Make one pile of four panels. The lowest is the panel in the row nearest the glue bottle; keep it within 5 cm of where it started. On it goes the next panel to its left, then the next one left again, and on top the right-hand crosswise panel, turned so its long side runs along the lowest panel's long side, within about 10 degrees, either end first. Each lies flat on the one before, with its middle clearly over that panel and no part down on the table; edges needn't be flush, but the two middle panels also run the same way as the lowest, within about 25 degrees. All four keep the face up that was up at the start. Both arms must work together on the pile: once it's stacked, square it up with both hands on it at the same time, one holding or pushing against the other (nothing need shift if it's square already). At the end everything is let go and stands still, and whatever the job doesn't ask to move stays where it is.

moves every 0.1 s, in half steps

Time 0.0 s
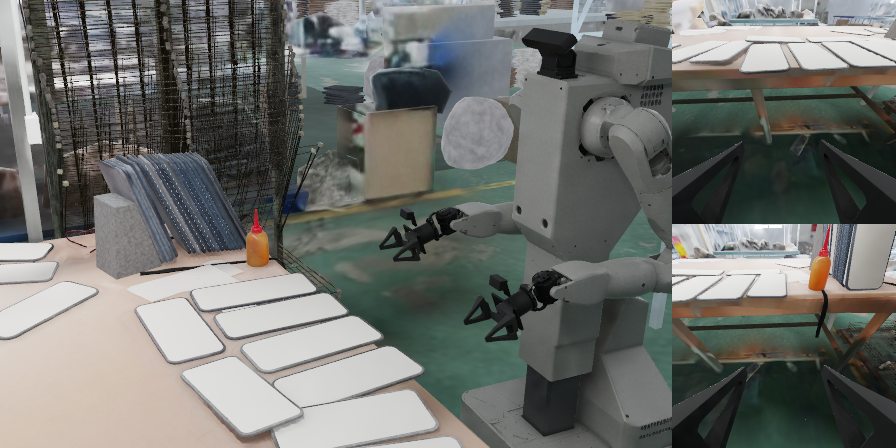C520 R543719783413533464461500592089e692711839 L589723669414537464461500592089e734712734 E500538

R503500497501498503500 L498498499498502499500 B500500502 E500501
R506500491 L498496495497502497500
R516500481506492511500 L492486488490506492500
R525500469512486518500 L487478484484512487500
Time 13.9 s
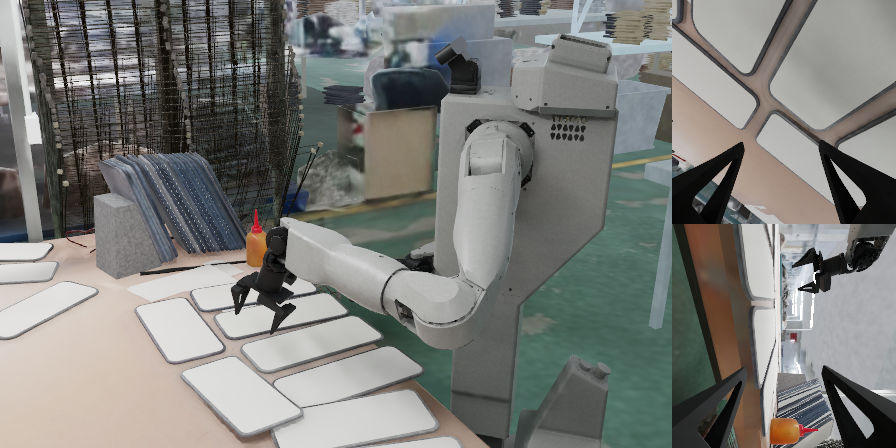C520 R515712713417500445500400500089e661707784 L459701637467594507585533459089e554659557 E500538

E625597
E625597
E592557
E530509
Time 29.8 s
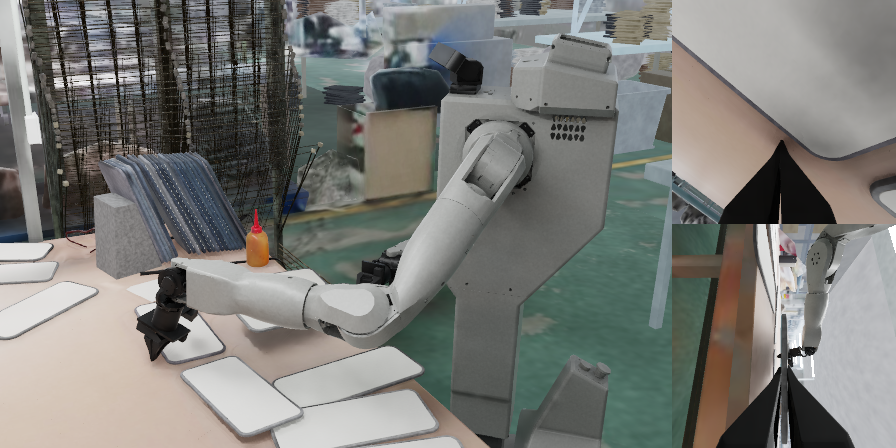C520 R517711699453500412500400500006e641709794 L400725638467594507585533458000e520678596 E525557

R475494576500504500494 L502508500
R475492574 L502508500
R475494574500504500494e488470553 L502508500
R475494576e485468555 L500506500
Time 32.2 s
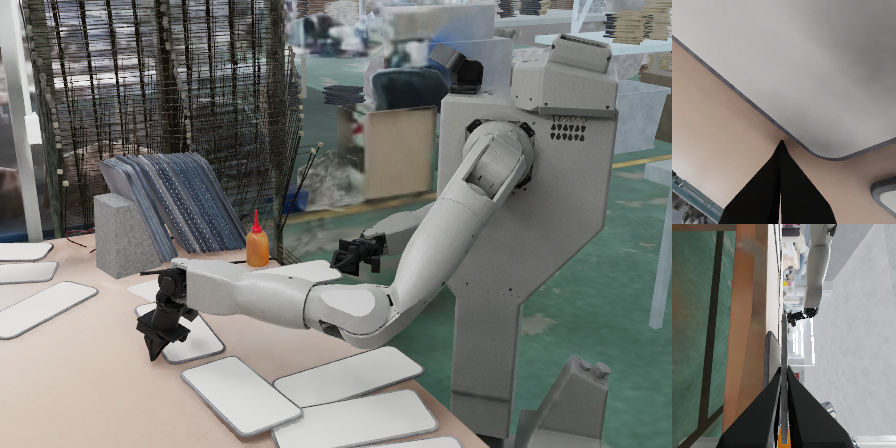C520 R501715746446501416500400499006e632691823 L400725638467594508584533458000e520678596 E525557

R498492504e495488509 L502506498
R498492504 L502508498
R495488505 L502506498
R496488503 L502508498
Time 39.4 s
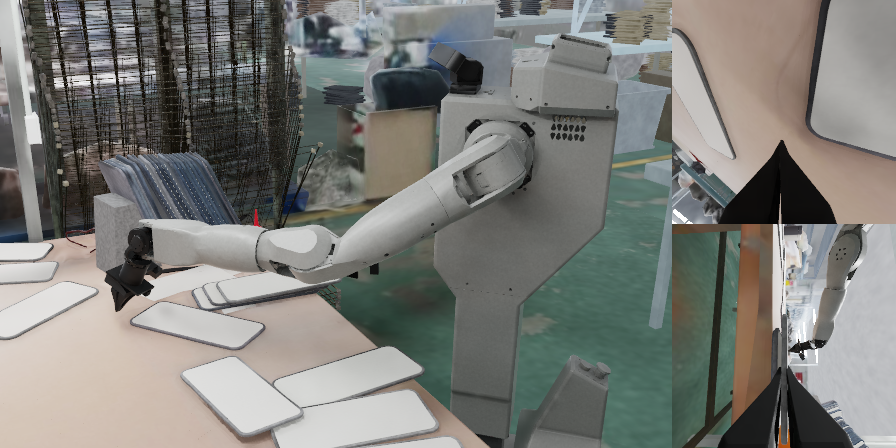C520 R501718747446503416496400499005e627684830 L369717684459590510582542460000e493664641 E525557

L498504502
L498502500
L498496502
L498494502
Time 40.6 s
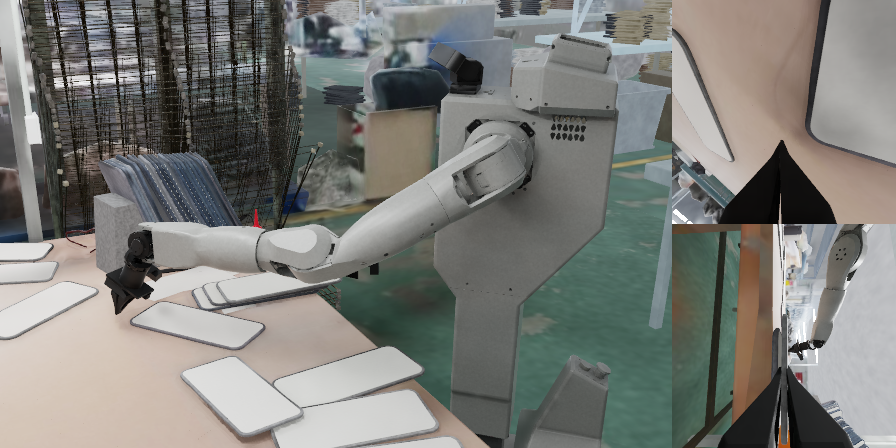C520 R501718747446503416496400499005e627684831 L369718684458590510581542460000e493664641 E525557

L500494500
L500494500
L500496500
L500496500
L500496500
L500496500
L500496500
L500496500
L500496500
L500496500
R500496500502500500517 L502496504
R500496500500500500517 L503496510
R500494500500500500514 L511498527498500498500
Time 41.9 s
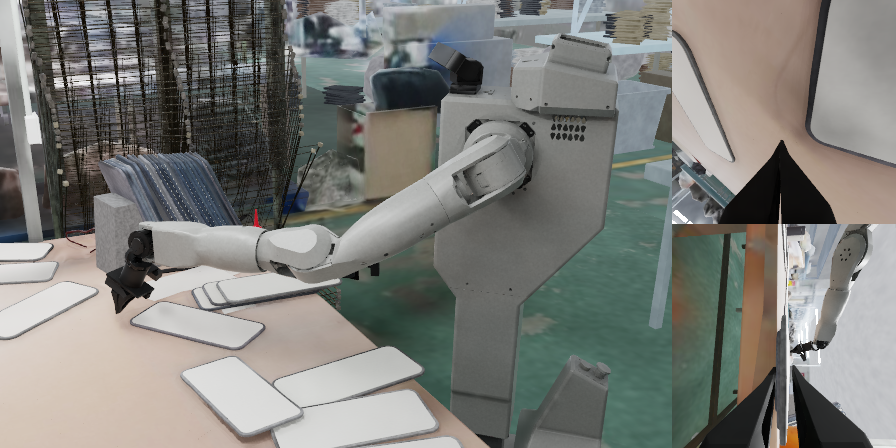C520 R501720747447505416495400497019e627684830 L369718685459590510581542459000e493664641 E525557

R500486502 L519500543498500496500
R507490505 L518500549
R517494508 L515500546500502498500
R525494497500500500540 L510512521
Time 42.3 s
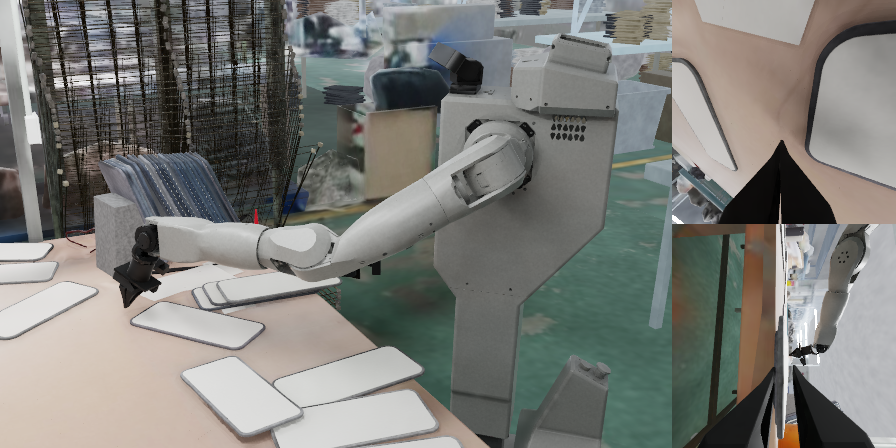C520 R503719748446504416495400498027e628683831 L372719694461591510582540459000e494664645 E525557

R528494483500500500540 L505522507
R530490455498500502540 L500524496
R532488437498498502535 L499526494
R530492437498498500524 L500522496
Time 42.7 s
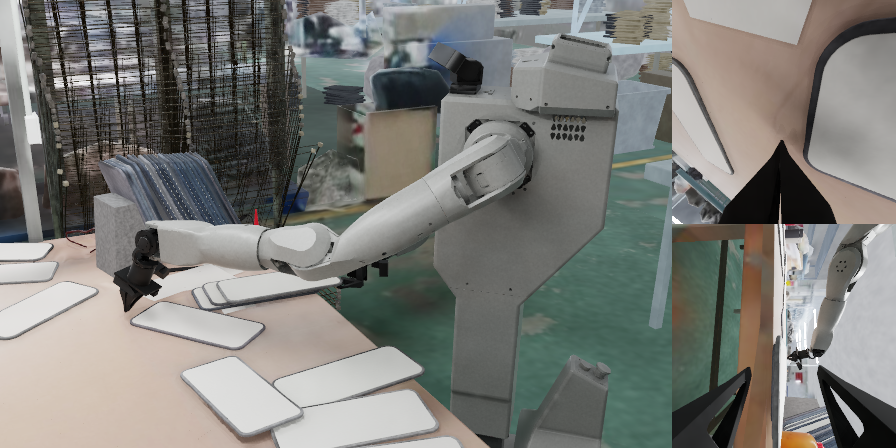C520 R507718743446504416497400498079e631682831 L372721693461591510582540460000e494665647 E525557

R528492433498498500510 L502518498
R526490433500498502500 L503514504
R529488427 L503512504
R531486423498496502500 L504512500
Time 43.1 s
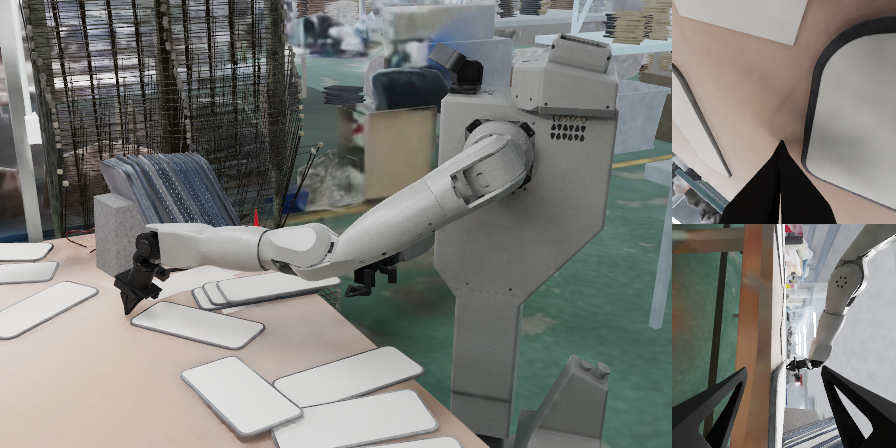C520 R512717730447503415497400498088e632686828 L372723693461592509583539460000e494665647 E525557

R531486425 L504510498
R529486427 L504510497
R529486427498498502500 L511508493498500496500
R531486425 L517508490497500494500
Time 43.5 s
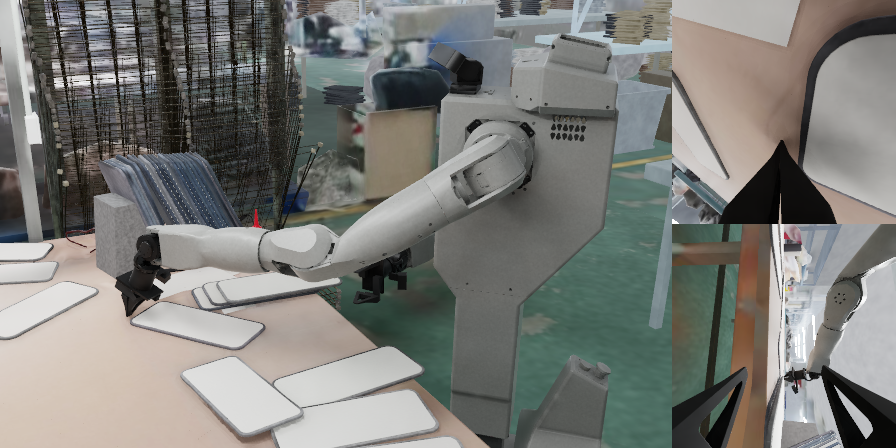C520 R519716715449503414498400498088e633690823 L373725693462592509583538459000e494666647 E525557

R529488427 L521508490497500492500
R531486427496498502500 L524508483497500492500
R531486425 L527508473497500490500
R529486427e511530457 L528508467497500490500
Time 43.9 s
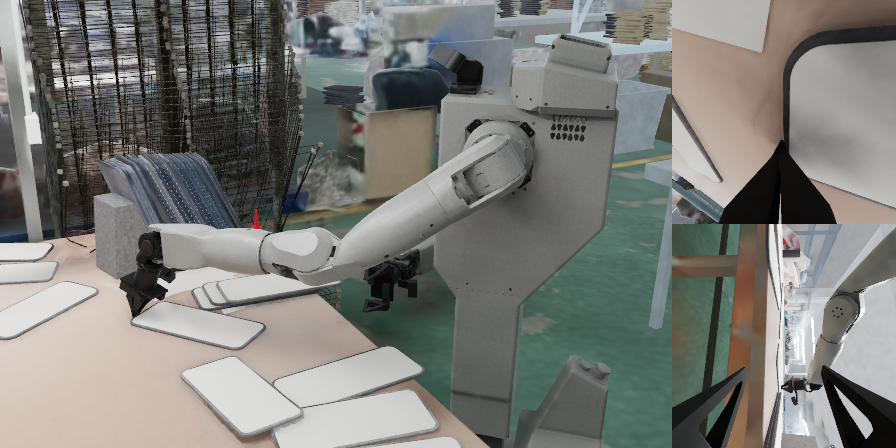C520 R524715701450502414499400499088e634696818 L378725691467594508584533457000e495667644 E525557

R529484427498498502500e509530455 L526508465497500488500
R531484425 L528508465497498488500
R529484427498498502500 L530508465497498488500
R527482429 L535510464495500487500
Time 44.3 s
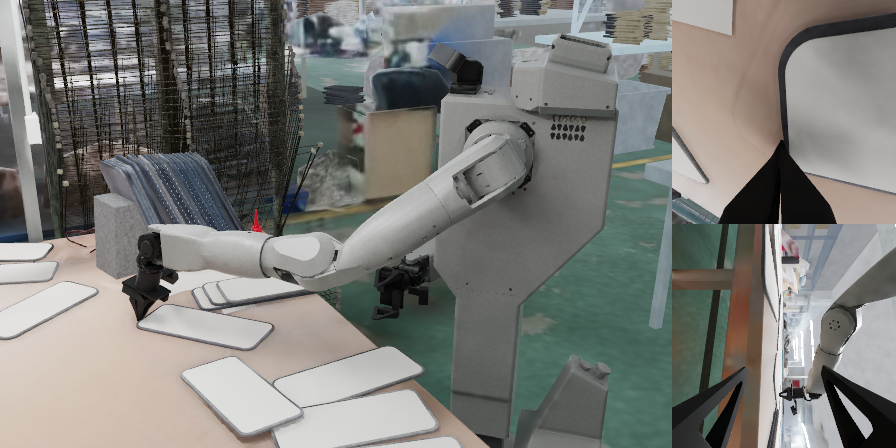C520 R530713688451501413500400499088e635701810 L382724686474596506587526457000e496668639 E525557

R527484427498498502500 L537510462496500485500
R521486442 L530510469497500488500
R515488460 L532510466497498490500
R509490473 L539510462497500490500
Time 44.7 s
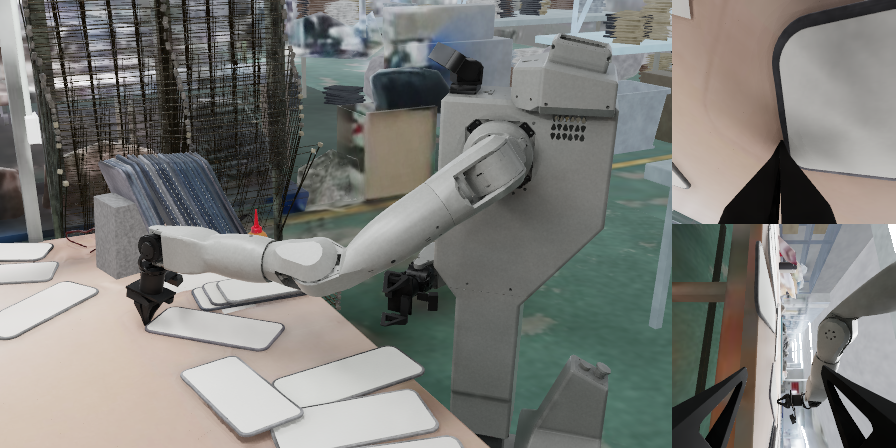C520 R534712677452500412500400500088e635705804 L387725681481598504588519457000e497668635 E525557

R506494487 L545508459499500494500
R501492494 L546508455
R500492498 L548510453
R500494500 L550512456
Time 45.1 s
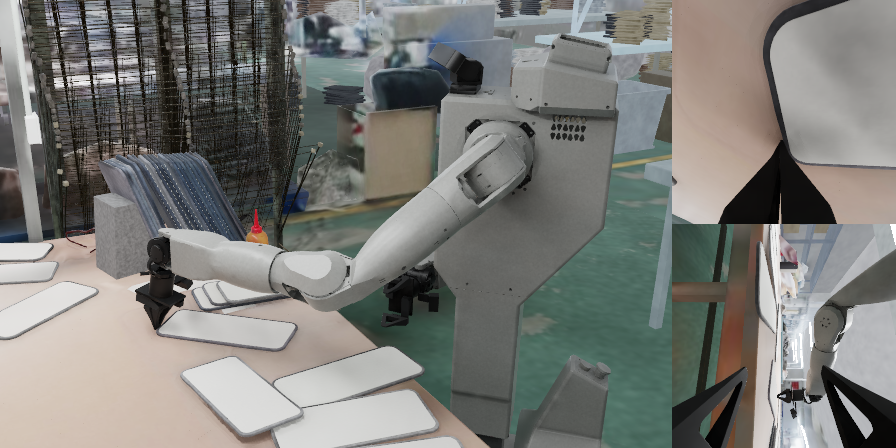C520 R534712676451500413500400500088e635705803 L395724675482598505588518456000e501672623 E525557

R500494498 L551512458
R500494498 L553512460
R500494500 L553512462
R500496500 L553512462
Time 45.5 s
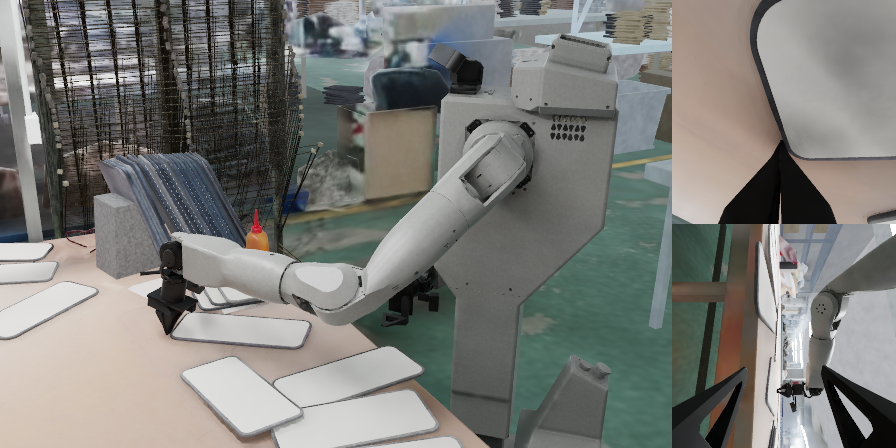C520 R534712676451500413500400500088e635705803 L404724668482598505588518457000e508675611 E525557

L555512462
L557510465
L557512465
L556512467
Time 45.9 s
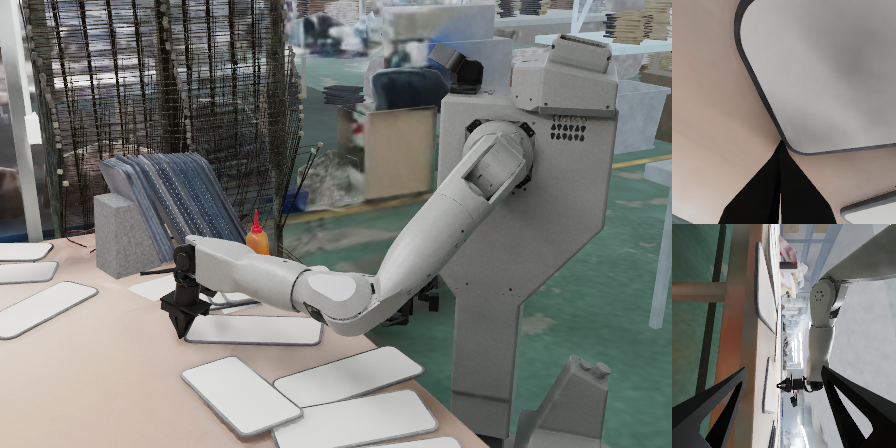C520 R534712676451500413500400500088e635705803 L412724663482598505588518457000e513675602 E525557

R500496500 L558512469e531488443
R500496500 L560512469e531484441
R500496500 L558512467
L558512469
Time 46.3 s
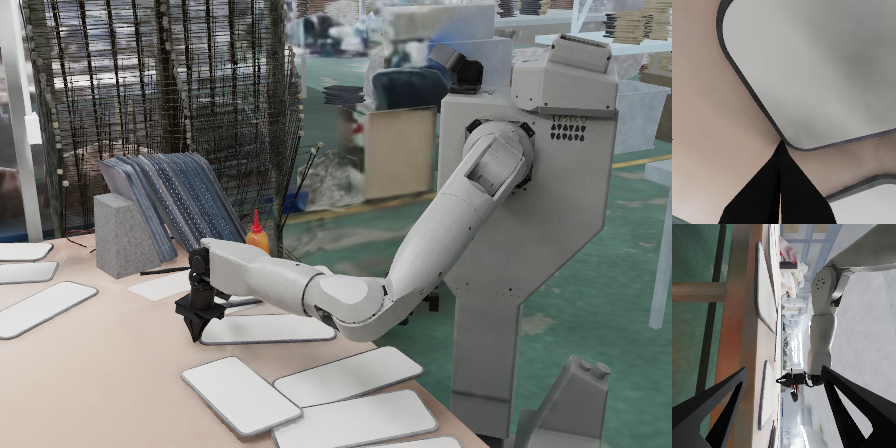C520 R534712676451500413500400500088e635705803 L422724658482598505588518457000e519673591 E525557

L560512473
L561512475
L561512475
L563512475
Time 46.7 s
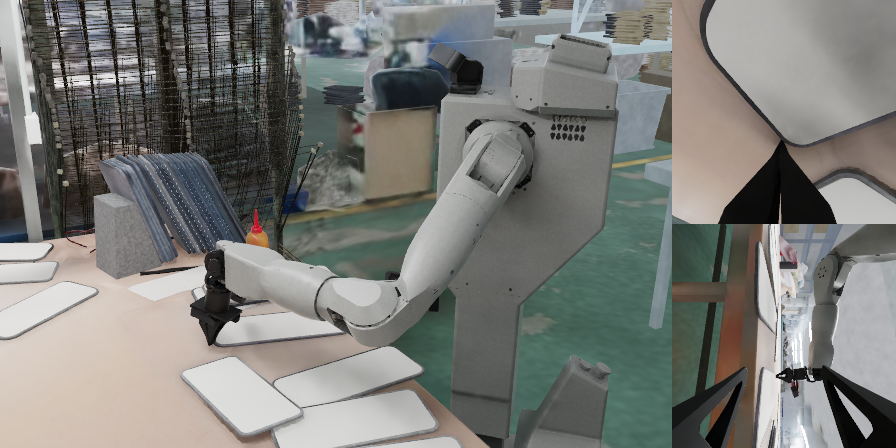C520 R534712676451500413500400500088e635705803 L432724654482598504588518457000e526671582 E525557

L563512477
L563512479
L556506483
L554508484
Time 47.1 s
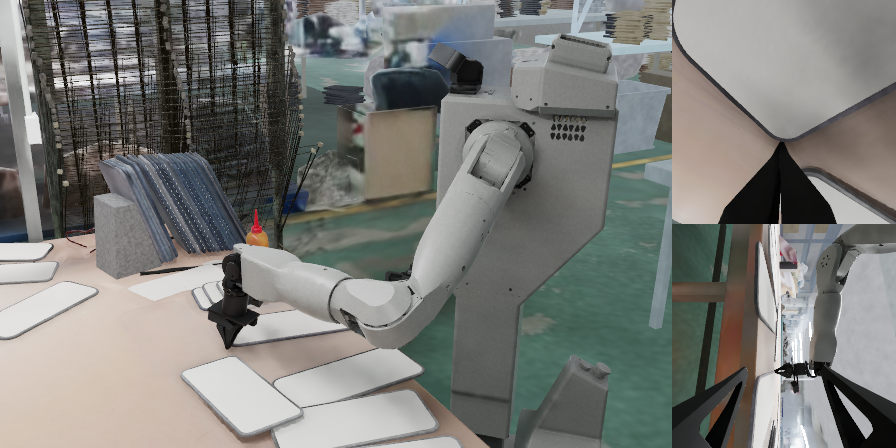C520 R534712676451500413500400500088e635705803 L441725651482598504588518457000e531669576 E525557

L536506488
L525506493
L513498493
R500496500 L505490495
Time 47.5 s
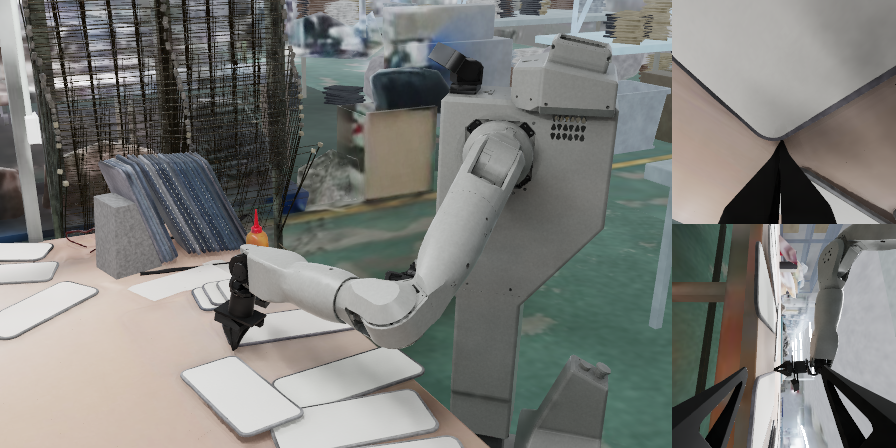C520 R534712676451500413500400500088e635705803 L445725650482598504588518457000e533667573 E525557

R500496500 L497472496
L488460497
L484454498
L486462498
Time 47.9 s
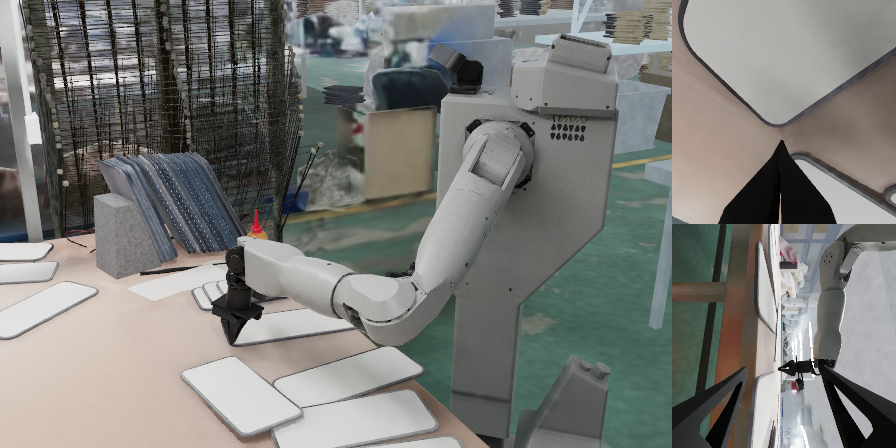C520 R534712676451500413500400500088e635705803 L444720649484599503589516457000e532665572 E525557

L492472499
R500496500 L494478499
L494480499e490480497
L496480500e491478495
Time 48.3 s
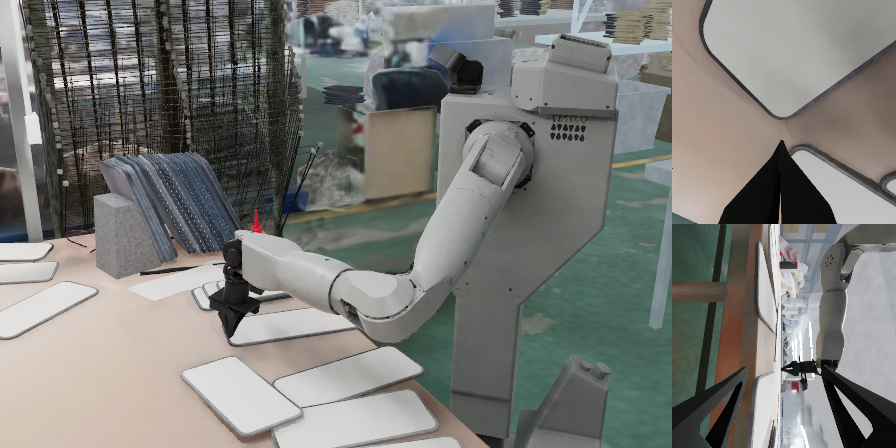C520 R534712676451500413500400500088e635705803 L443716649484599504589516457000e530664572 E525557

L492478497
L490476499
L494484499
L498488500
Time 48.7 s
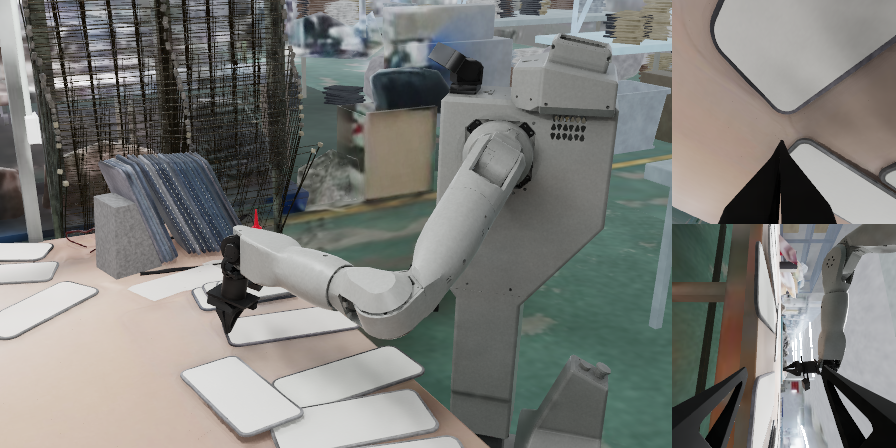C520 R534712676451500413500400500088e635705803 L442713649483599504589516457000e529662572 E525557

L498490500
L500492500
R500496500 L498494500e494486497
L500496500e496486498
